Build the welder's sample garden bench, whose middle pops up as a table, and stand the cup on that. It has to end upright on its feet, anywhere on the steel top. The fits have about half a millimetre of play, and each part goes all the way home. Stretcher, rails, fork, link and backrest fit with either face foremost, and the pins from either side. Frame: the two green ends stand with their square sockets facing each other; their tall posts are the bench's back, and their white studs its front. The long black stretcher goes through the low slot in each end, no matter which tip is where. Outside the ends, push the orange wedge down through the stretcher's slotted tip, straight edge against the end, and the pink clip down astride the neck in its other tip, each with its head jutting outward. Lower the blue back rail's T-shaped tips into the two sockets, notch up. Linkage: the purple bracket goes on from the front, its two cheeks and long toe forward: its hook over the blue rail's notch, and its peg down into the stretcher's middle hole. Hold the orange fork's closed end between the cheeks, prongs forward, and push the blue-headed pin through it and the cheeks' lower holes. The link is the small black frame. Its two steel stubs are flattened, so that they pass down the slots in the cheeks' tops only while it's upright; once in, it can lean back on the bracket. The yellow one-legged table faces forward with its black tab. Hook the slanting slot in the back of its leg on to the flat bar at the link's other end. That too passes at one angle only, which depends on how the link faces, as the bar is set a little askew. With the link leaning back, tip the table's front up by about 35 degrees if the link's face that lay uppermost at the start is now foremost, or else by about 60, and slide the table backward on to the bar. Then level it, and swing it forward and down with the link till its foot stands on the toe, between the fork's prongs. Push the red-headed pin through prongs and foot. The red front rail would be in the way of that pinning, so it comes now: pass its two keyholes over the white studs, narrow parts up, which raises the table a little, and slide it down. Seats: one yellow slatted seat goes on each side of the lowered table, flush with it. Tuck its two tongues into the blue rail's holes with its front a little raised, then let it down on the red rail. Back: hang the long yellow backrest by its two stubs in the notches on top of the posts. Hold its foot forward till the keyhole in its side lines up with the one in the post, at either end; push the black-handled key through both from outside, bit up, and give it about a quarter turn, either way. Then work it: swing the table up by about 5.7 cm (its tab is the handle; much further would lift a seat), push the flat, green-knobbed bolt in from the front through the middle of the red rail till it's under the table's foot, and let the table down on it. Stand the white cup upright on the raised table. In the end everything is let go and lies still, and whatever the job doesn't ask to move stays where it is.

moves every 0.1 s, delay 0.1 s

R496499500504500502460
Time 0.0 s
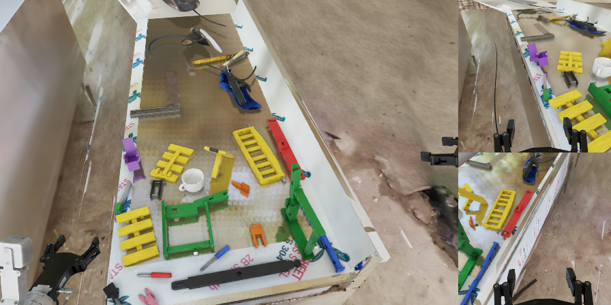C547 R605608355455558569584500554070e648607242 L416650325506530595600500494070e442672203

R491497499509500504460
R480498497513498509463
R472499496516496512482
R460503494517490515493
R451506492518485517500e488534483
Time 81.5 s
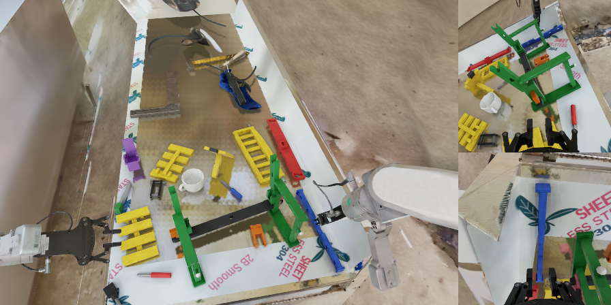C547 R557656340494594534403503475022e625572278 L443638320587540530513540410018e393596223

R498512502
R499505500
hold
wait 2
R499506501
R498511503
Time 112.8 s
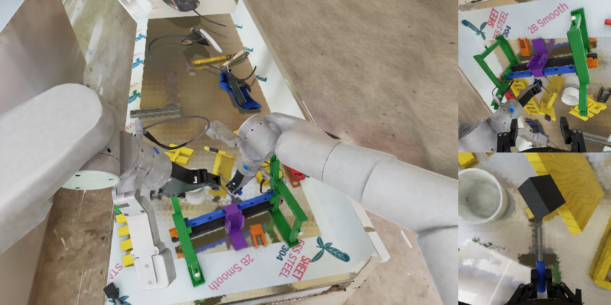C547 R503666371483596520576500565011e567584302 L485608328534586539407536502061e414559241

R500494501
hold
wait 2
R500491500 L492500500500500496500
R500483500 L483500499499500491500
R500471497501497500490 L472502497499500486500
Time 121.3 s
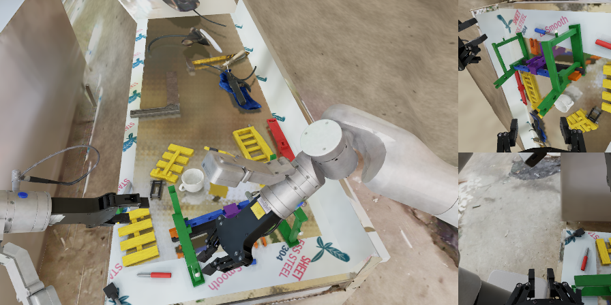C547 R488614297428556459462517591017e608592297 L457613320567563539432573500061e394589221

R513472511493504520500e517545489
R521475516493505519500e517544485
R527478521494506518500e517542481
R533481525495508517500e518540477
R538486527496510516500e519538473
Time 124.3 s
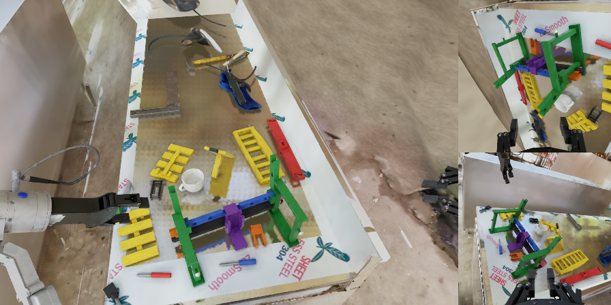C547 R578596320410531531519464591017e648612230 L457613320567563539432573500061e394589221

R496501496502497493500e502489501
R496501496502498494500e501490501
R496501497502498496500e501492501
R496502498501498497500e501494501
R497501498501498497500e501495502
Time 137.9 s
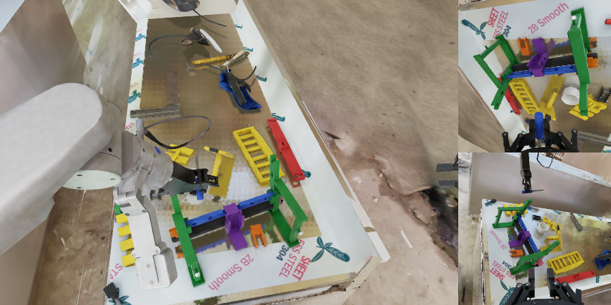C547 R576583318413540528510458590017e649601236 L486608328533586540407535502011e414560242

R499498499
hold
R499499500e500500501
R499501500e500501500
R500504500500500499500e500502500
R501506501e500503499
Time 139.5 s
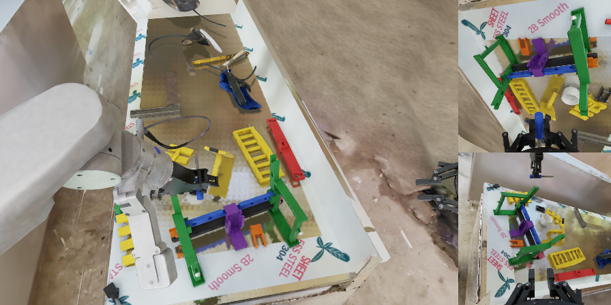C547 R574596320415546527502452588017e648607237 L486608328533586540407535502011e414560242

R487515499505495497500e498513506
R485516499505495497500e497513507
R482514498506493497500e497513509
R479515498506492497500e496513511
R477514497507492497500e496512513
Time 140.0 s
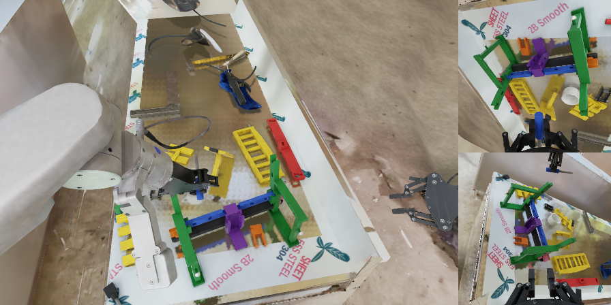C547 R567606319416550523490445583017e647613241 L486608328533586540407535502011e414560242

R474513495507491497500e495511514
R472513493507490496500e495509517
R470512493508489495500e494508519
R469510492509488495500e494506521
R468509490510487495500e493504521
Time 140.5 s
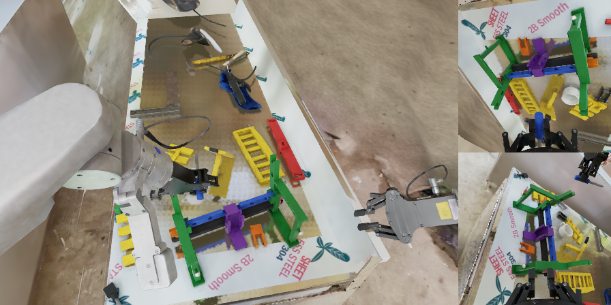C547 R554615317417554514472438574017e644618248 L486608328533586540407536502011e414560242

R469510488510487494500e493502522
R469510487510486493500e493499523
R470510486510486493500e492497523
R472509486511486493500e492495523
R474510485511486492500e492492522
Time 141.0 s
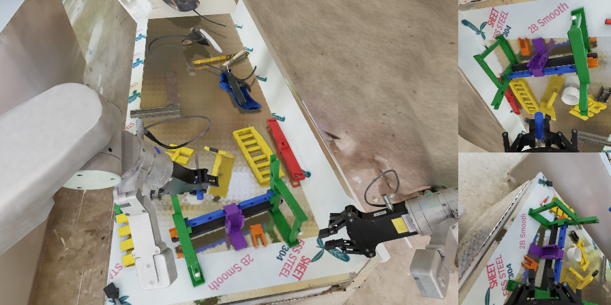C547 R541622311422562506451433556017e641618258 L486608328533586540407536502011e414560242

R476511485511486492500e492490522
R479511485511486492500e492488521
R482512486511487491500e493486519
R486512487511487490500e493484518
R489512487510487490500e493484517
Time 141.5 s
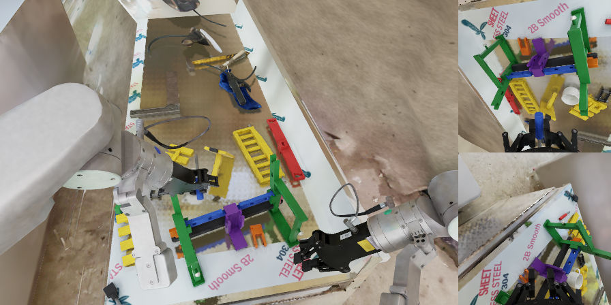C547 R529630303433574500429436528017e637613268 L486608328533586540407536502011e414560242

R491512489510489491500e493484514
R494513491510489491500e494483512
R497512492509490491500e495483511
R499511494508491491500e495483509
R501510495508492492500e495484508
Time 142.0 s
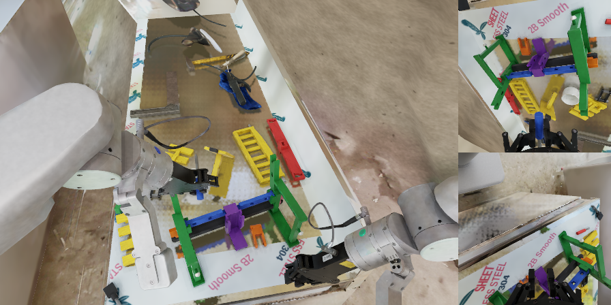C547 R527638299446584501416446504017e634605275 L486608328533586540407536502011e414560242

R502509496507493493500e496485506
R502509496506493493500e497486505
R503508498506494494500e497487504
R503506499505495495500e498490503
R503504499503497496500e498492502
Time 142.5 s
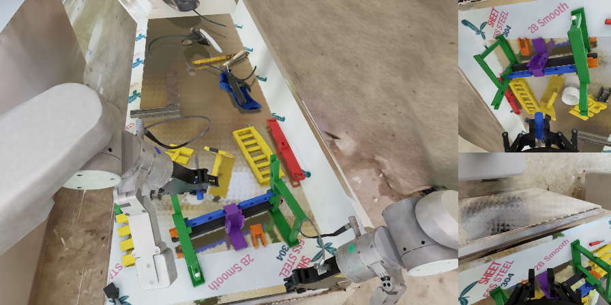C547 R528643297457590505410457489017e633598277 L486608328533586540407536502011e414560242

R502503499502498497500e498494502
R501502499502498498500e499496501
Re499498501
hold
hold
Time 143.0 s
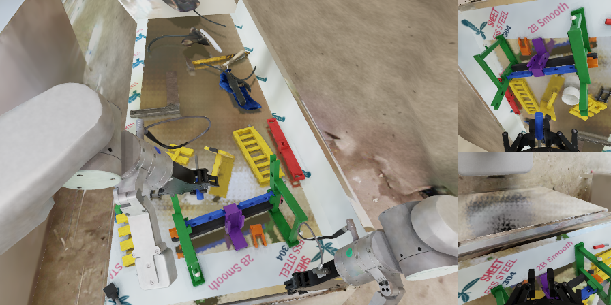C547 R529644297459591506409461485017e632596278 L486608328533586540407536502011e414560242

hold
hold
R499504505504501498524
R497508510508501497524
R495513514511501496516
R494516518514502494500e487487513
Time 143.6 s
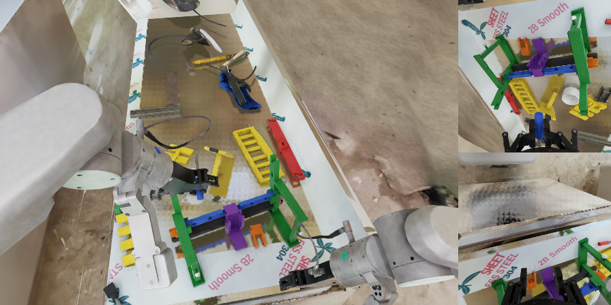C547 R528645300462592513408464483038e631596279 L486608328533586540407536502011e414560242

R491519522517503493500e480482518
R490518529522503492500
R487520527523503492500
R485523524522503492500
R486523518518501493500e454484527
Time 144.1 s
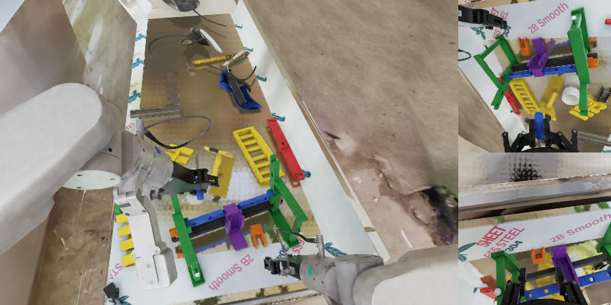C547 R525653315475584549403482481041e620592289 L486608328533586540407536502011e414560242

R488521516515501493500e453479522
R493511520515501493500
R495509516513501495500
R497508511509501497500e470484507
R498505508506500497500
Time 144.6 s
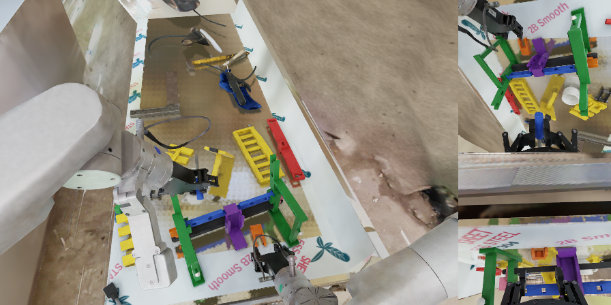C547 R520662325485567573402498482041e599586299 L486608328533586540407536502011e414560242

R498501506504500498500
R499500502e493495501
R500500501e497495500
hold
hold
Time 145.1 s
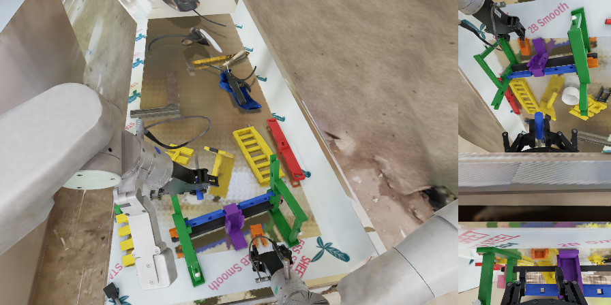C547 R519663327487564576402502481041e593583300 L486608328533586540407536502011e414560242

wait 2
R499504504
R498508508
R498511509e489491500
R498511509e486486500
R498506512
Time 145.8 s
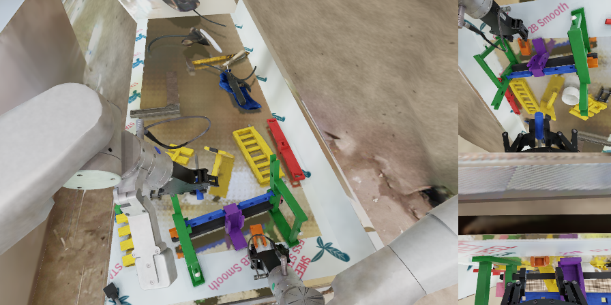C547 R518667330487565575402501482041e591582301 L486608328533586540407536502011e414560242

R499507512
R499509510e491493500
R499510509e489492500
R499502507501500500460
R500500503500500500460
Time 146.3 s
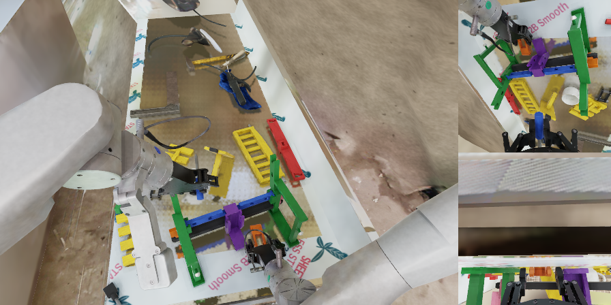C547 R517670335487564575402501482035e586579301 L486608328533586540407536502011e414560242

R500500501500500500472
R500500501500500500472
R501500500500500500472
R501497499
R501494497
R501490496
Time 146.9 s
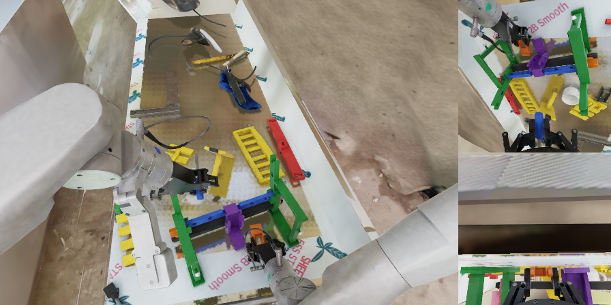C547 R517670335487564576402501482028e586579301 L486608328533586540407536502011e414560242

R500487495e496482494
R500485494e495478493
R500481494
R500488496
R499495499
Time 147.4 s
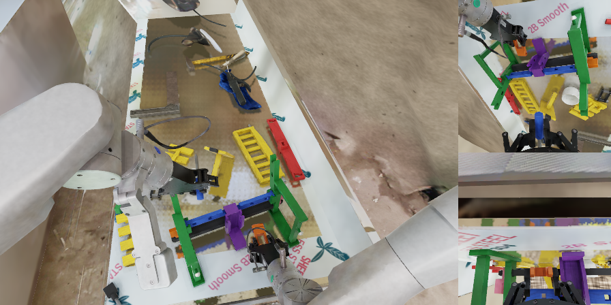C547 R518665332487565575402501482028e586572298 L486608328533586540407536502011e414560242

hold
hold
R498495496499503497490 L500506498501502504490
R496490492498506494490 L500512497501505508490
R487487486502502494490e462479493 L502519494502509513490
R484488481505499494490e452475488 L501523493503511517490
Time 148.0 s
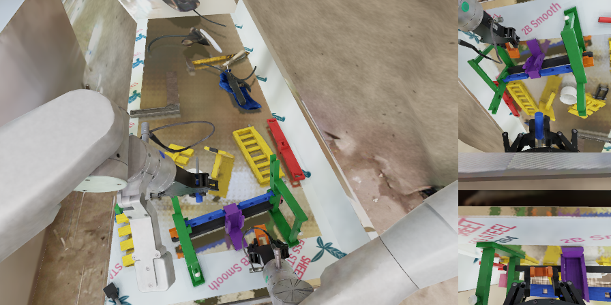C547 R518662330494566575401505487028e583570298 L485610328530587540405531505011e414560243

R483494486512492500490 L501527491503514521490
R484503491515486507490 L500529491504516523490
R492512493513485507490 L498530491504518526490
R493514496512486506490e470509499 L497529490504520528490
R494514500509489504490 L498526491505522529490
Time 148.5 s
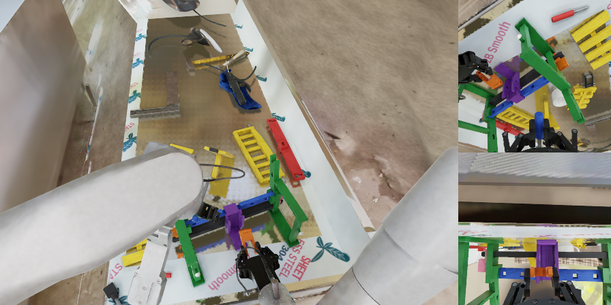C547 R510660325476547585404502472028e564565295 L484624325502590543407486534011e421557249

R495514501506492503490 L498523493506522529490
R495510507503495502490 L500518494505522527490
R495509510e518518513 L501515494505522526490
R498505508e524517514 L503511496505520523490
R502504504 L504510496504518521490e522489504
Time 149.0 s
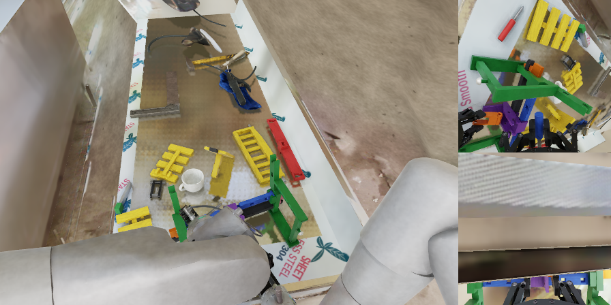C547 R507665328465539585408501462029e559571297 L482633323478579557444442559012e429556255

R500502500 L504510499504516517490e522488502
L502510500504514516490
Re518512508 L500516502502508510490
Re523516509 L499522504500503504490
R503502500 L497522506e510501507
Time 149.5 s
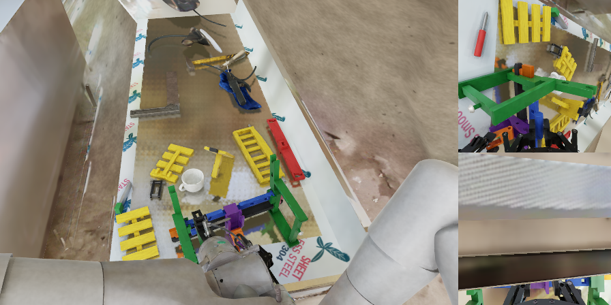C547 R506665328465539585408501461029e564575299 L484637324474570567474428564012e436554258

L497519505e512497504
Re518513506 L495518507
Re521516507 L496522508
R503501501 L496526507
L496525508e508508511
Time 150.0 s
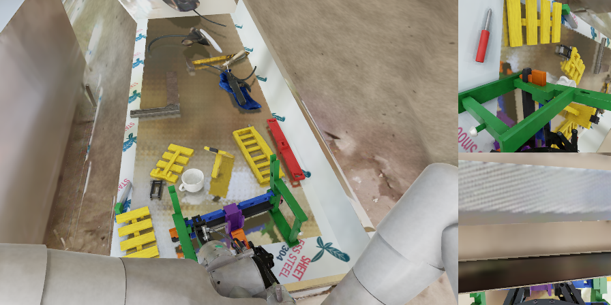C547 R507666328466540585407500463029e570579301 L482648327474570567475428565012e440557263

L496523507e508508510
L496521507
L497519506
L497517505
L498510503
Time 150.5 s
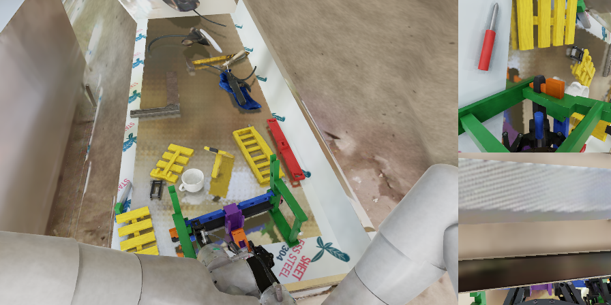C547 R507665328466539585407500463029e572580302 L481660331474570567475428565012e442562269

L499504501
hold
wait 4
R499499502
R498498504
R498498506
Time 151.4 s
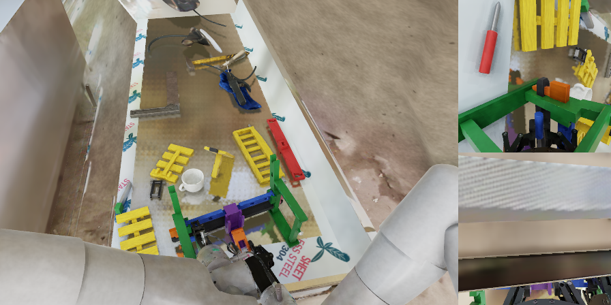C547 R507665328466539585407500462029e572580302 L480661332473570567475428565012e442564270

R498498506
R498497507e509506502
R498497506e509506502
R499499506
R498499505
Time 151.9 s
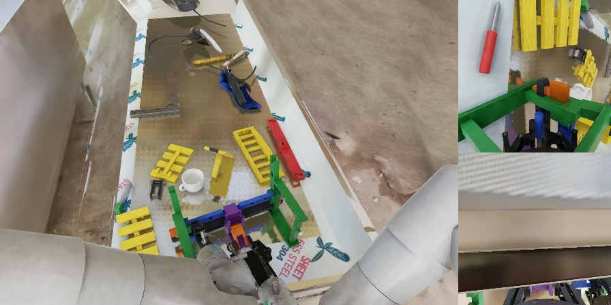C547 R506664331466539585407501462029e575581302 L480661332473570567475428565012e442564270

R498499506
R498498506
R499499504
hold
hold
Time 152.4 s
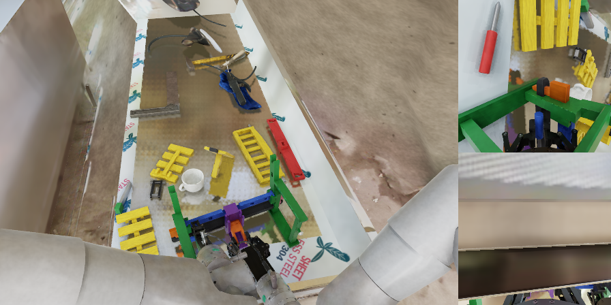C547 R505664333466539585407500462029e576581302 L480661332473570567475428565012e442564270

hold
L501500500
L501500501501501499490
L502500501
L502501500
L504500500
L505500501
L506500502
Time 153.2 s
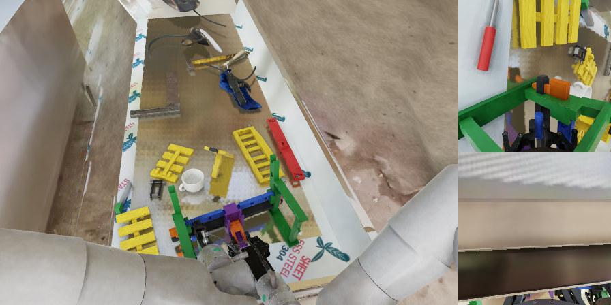C547 R505664333466539585407500463029e576581302 L481661332474569567475428565012e442564270

L506500502
L505499502
L505499502
L506500502
L507500503
